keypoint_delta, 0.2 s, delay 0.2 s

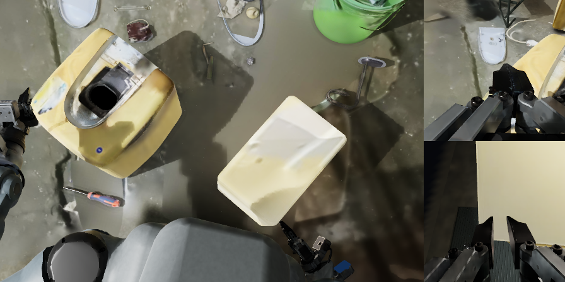R 204 1185 9, -58 -22 78, -13 98 18, 15. L -483 1009 353, -3 42 91, 100 0 3, 0. Camera 1443, 0 98 21, 100 0 0

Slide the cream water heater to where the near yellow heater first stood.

R489499508497488492493496495 L500500500500500500500500500
